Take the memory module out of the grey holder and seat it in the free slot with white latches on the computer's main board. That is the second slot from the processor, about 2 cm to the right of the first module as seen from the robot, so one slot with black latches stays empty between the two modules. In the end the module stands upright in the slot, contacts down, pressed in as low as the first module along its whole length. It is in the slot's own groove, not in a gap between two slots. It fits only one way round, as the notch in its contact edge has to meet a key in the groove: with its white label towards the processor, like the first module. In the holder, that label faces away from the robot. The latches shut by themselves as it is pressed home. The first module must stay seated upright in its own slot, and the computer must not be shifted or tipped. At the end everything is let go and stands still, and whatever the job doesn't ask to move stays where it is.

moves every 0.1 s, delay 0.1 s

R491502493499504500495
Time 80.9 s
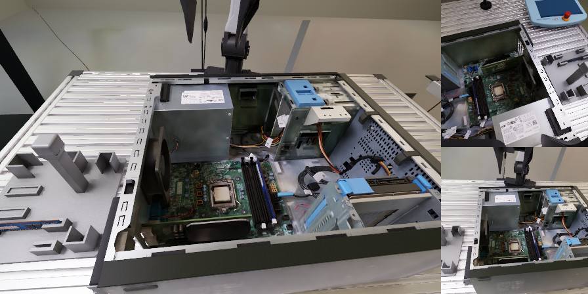C546 R496533337484569429402500522074

R483503486499508500495
R473506477498513500488
R464510470498517500493
R459514468499520500500
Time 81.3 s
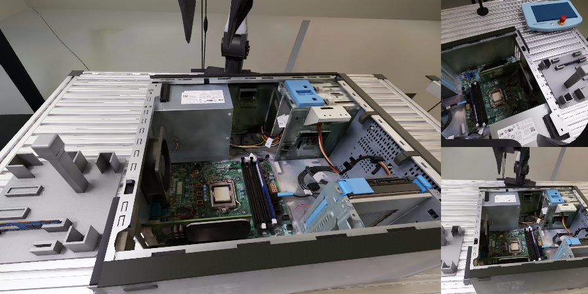C546 R493533333481567428404501527059

R458514467499521500495
R458511467498521500488
R457510467497521501500
R468509478498516501500
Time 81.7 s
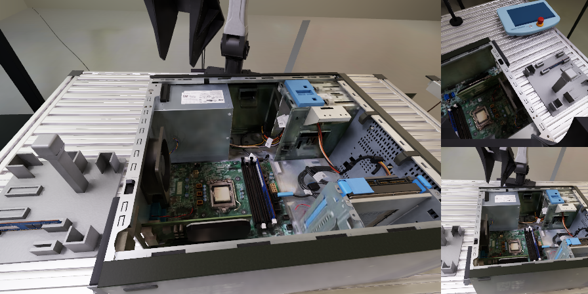C546 R482535323468566432410501543049

R469511478498516501489
R467513477499517500490
R460515470498520500500
R468516479499516500500
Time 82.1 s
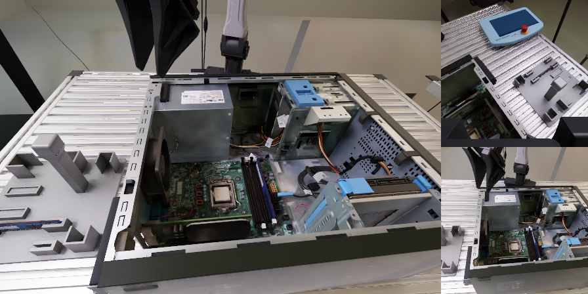C546 R473536316458563435417502555038

R469519480500516500489
R468518478500517500491
R462519471499520501500
R469521481500516501500
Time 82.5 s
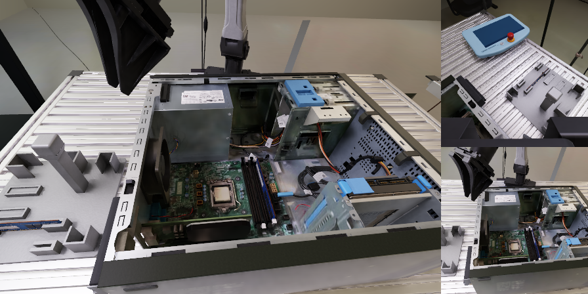C546 R465538308449561440425503566029

R469525483501517500493
R468526481500518500495
R463527474499520501500
R471529484501516500500
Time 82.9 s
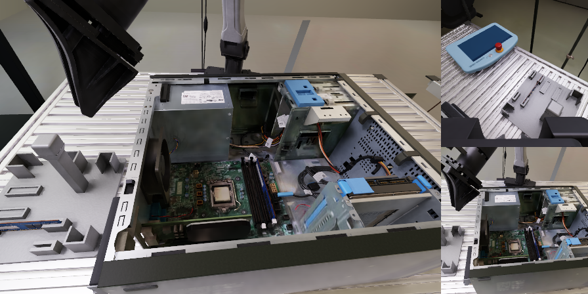C546 R457541300440559445435505576023

R471533486502516500500
R469533485501517501500
R464535480500519501500
R472535490502516500500
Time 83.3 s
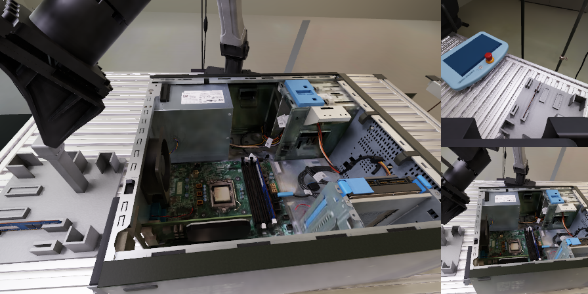C546 R449545292432555452446507584024

R472542495504516500500
R471546498504517500500
R467549494503518501500
R475546501505515500500
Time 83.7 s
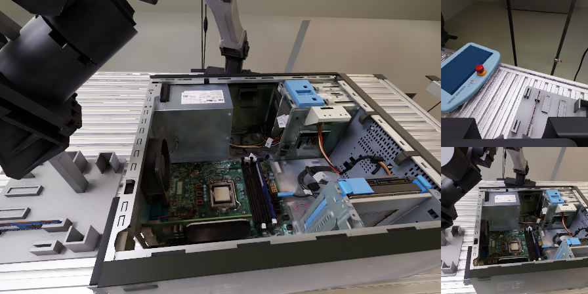C546 R441550285425552459457510590024

R478548506506514500500
R481545508506513500500
R480542506504512500500
R483541507505511500500
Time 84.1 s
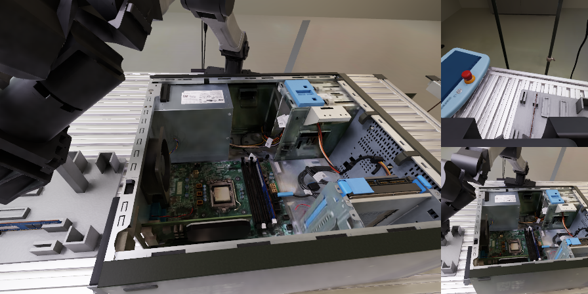C546 R435558283420550467467510594024

R484540509506510499500
R486537508505509500500
R489535509506507499500
R490536510506507499500
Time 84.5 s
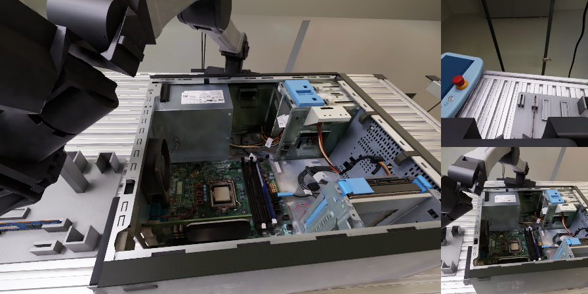C546 R432562282417548471473511596024

R490536509506507499500
R491534510506506499500
R491533510506506499500
R491533510506506499500
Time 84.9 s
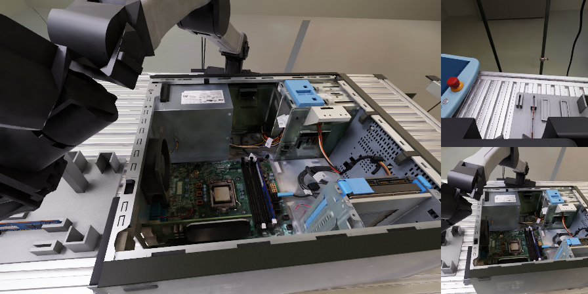C546 R431565282416547474476511597024

R491533509506505499500
R493532510507504498500
R494530510506504498500
R494527510506503498500
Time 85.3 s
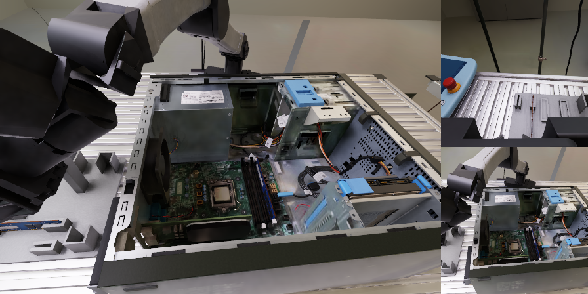C546 R430566282415547475478511597024

R495527510506503498500
R495527510506503498500
R496526509506503498500
R498522507506502498500
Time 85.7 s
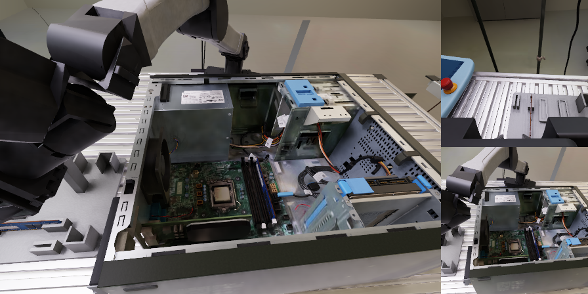C546 R429569283415547477480510597024

R500513506504501499500
R502501502
R501493500
R501492500
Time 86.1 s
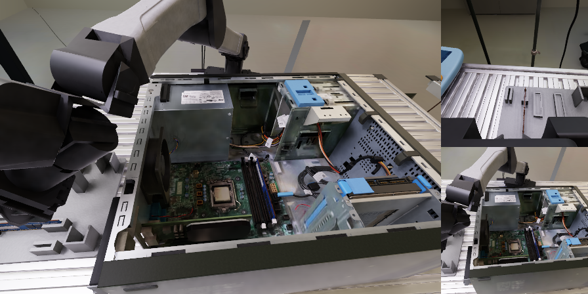C546 R428575285415550481481506598024

R501493499
R501493499
R501491498
R501490498
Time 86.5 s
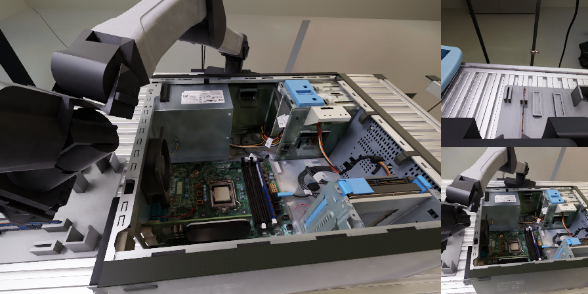C546 R428576285415550482482505598024

R501489498
R501489498
R501489497
R500490497
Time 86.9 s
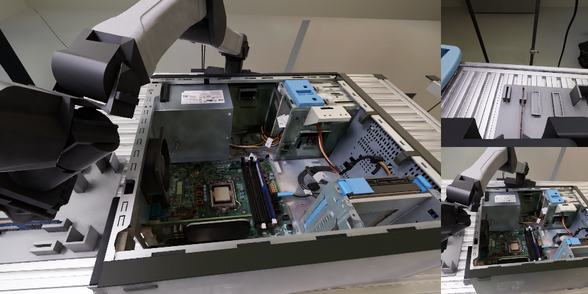C546 R428575285415550482482504598024

R499494497
R499496497
R499498498
R499498498
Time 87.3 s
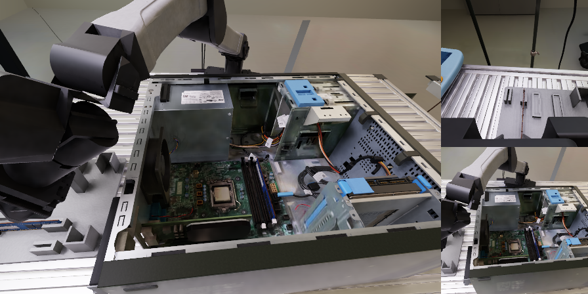C546 R428574285415549481482506598024

R499499498
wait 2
R494504500500501501500
R488508501500503501500
R484513502500505502500
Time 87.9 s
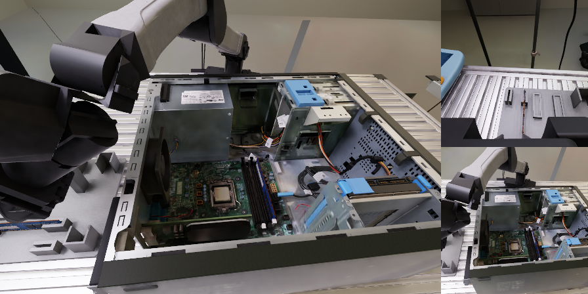C546 R428573285415549481482507598024

R480522505501506502500
R478542511506507501500
R477556514508507499500
R483558511509506498500
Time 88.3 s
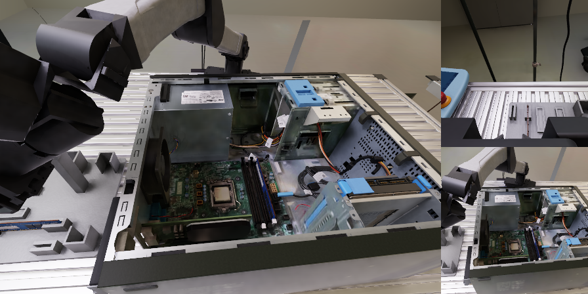C546 R423568284412543481485512598024

R490551509507504498500
R496544507506503498500
R499543507507502497500
R499538506506502497500
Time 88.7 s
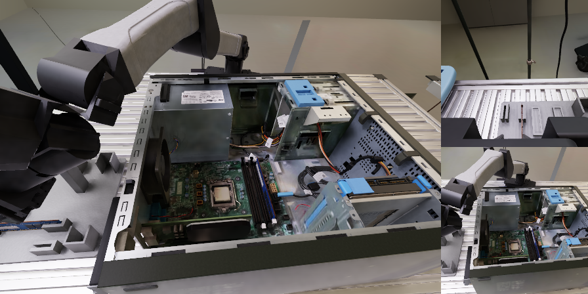C546 R420574285411543485488510599024

R499540506506502497500
R500544507507501497500
R500545508507501497500
R501548508507501496500
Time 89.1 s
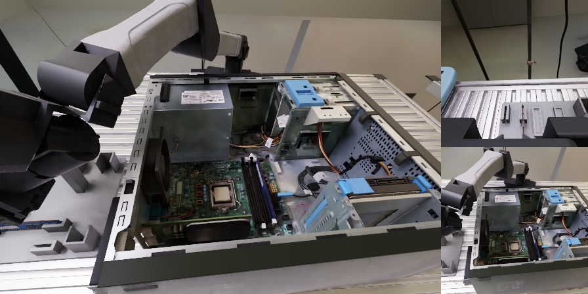C546 R420575284411543485489511599024

R501545508507501496500
R500539506506501497500
R500539506506501497500
R500539506506501497500
R500539506506501497500
R500539506506501497500
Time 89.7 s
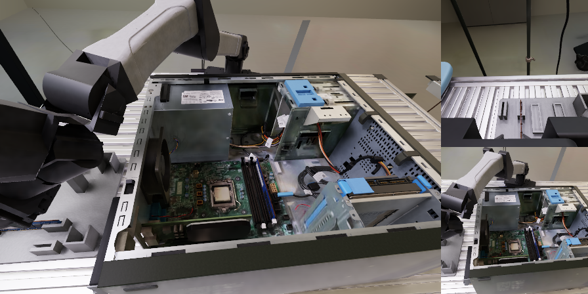C546 R420578285411544486489509599024

R500535506505501497500
R500524505504501498500
R499509504
R498500503
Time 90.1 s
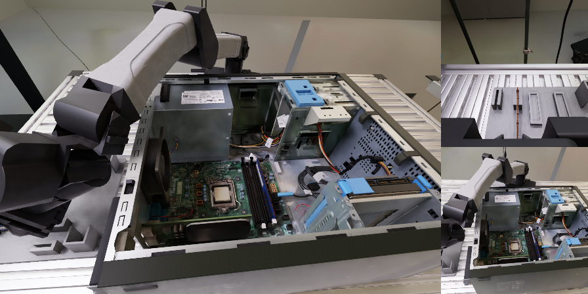C546 R420588286412547488489505599024

R498498503
R499498502
R500498501
R501498501
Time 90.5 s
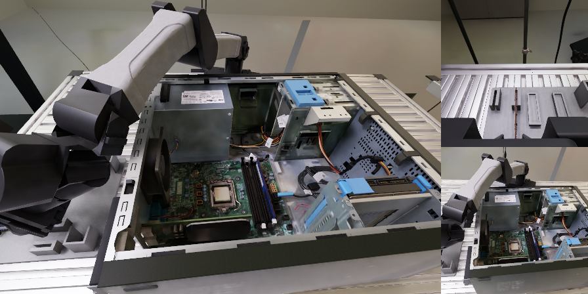C546 R420588286412547489490505599024

R501498501
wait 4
R501498500
R501496500
R500496499
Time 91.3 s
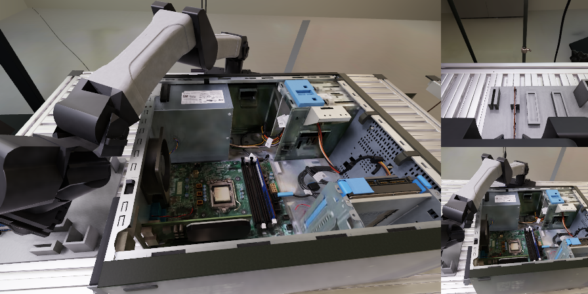C546 R420589287412547490490504599024

R500496499
R500496499
R500496499
R500496499
R500496499
R500495499499500500485
R500495499499500500485
R500495498
R500496498499500501505
R500497498
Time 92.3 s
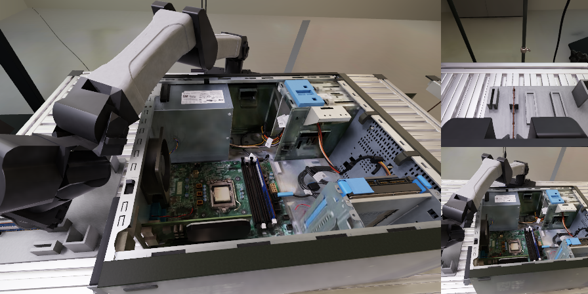C546 R420588287412547490490504599008

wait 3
R500502499
R500504499
R500506499
R500508499
R500510499
R500511499
R499511499
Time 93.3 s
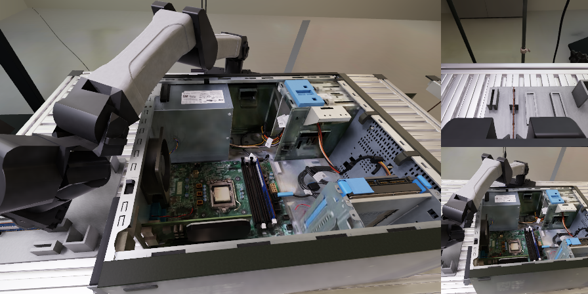C546 R420589287412547490491503600008

R499510498
R500511499
R500511498
R500511499499500500492
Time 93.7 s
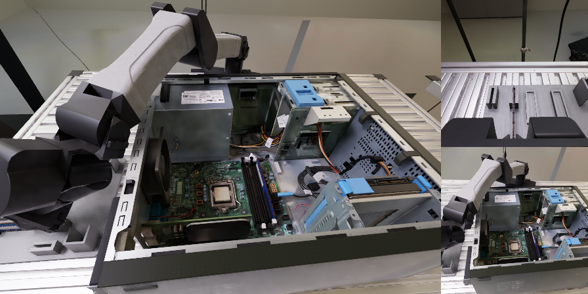C546 R420591287412547490491503600008

R499506498499500500492
R500507499
R501507499
R501507499
R501507499
R500507499
R501507499
R501507499
R501507499
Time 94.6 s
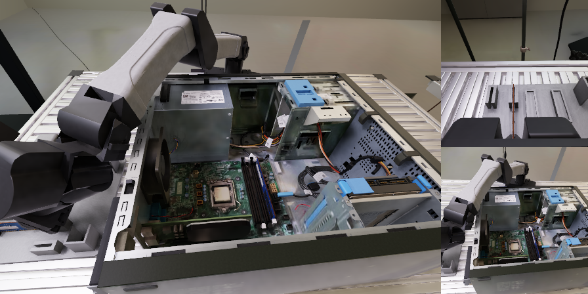C546 R420591287412546490491504600002

R500506499
R500506499
R501506499
R501506499
R501506499
R500506500
R500506500
R500506499
R501506499
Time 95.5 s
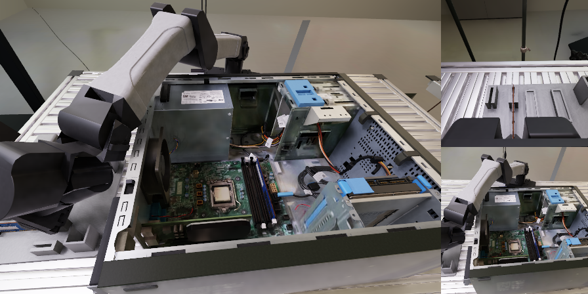C546 R420591287412546490491505600002

R500500500500500500499
R500500500
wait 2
R500496500
R500492500
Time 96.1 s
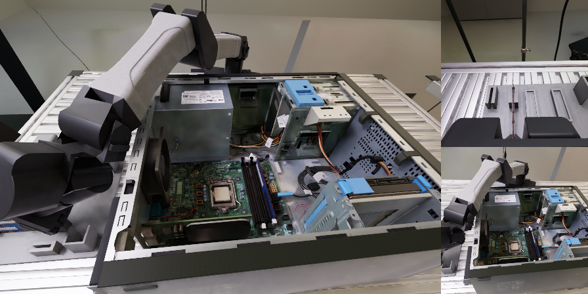C546 R419591287412546490491505599002

R501486501500500500499
R502481502
R502475503
R502468503500500500499
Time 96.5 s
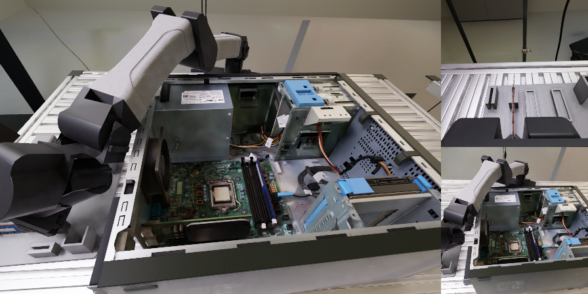C546 R419591286411545490491506599002

R501471503
R501475503
R501475503
R501476503
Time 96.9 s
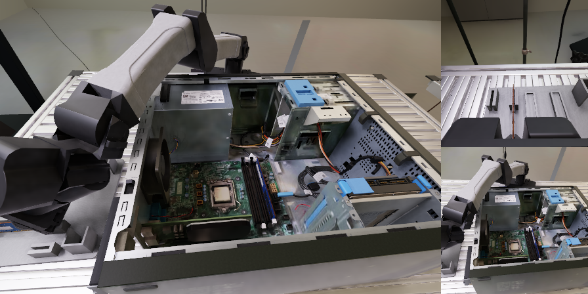C546 R419589286412546489491506599002

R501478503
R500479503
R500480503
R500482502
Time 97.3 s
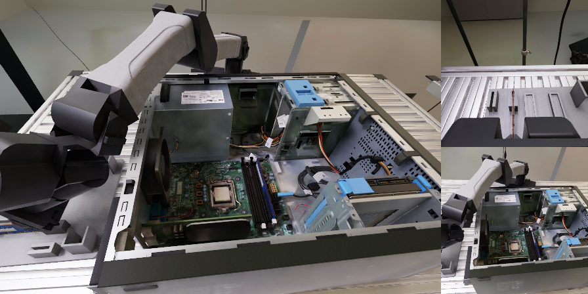C546 R419587286412546490491505599001

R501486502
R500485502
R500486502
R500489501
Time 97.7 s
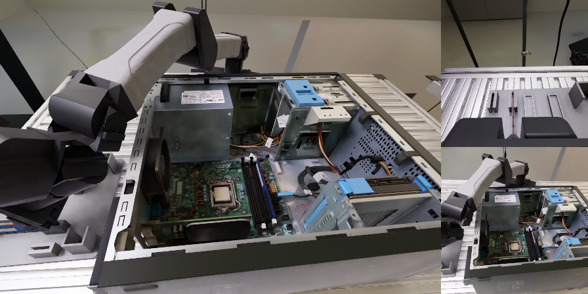C546 R420584287412546489491506599000

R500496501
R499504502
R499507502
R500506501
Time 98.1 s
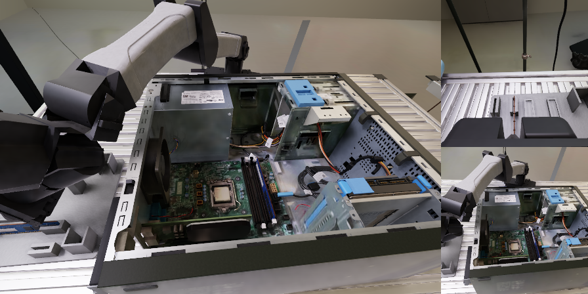C546 R419582286412545489491507599000

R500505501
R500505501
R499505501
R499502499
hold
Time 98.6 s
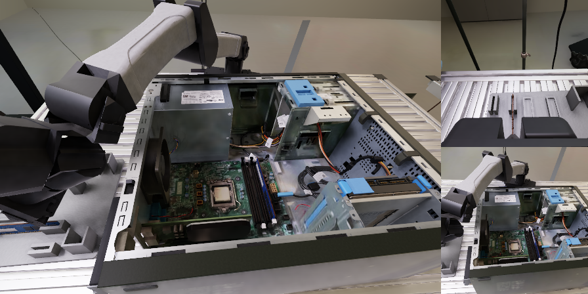C546 R420583287412546490491506599000

hold
R500501499501500500524
R501502499502499500524
R502505499504498499520
R504517502508497498500
R504525504508498497500
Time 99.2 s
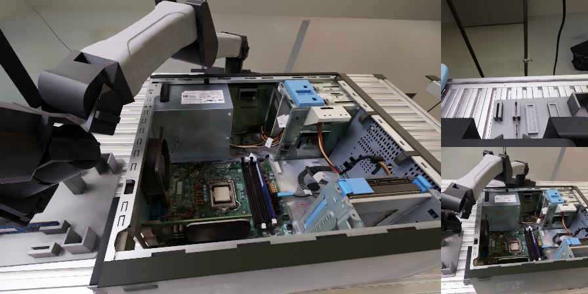C546 R419578286411544488491509599025

R504532506509498497500
R504534505508498497500
R504535504507499497500
R503529502504499498500
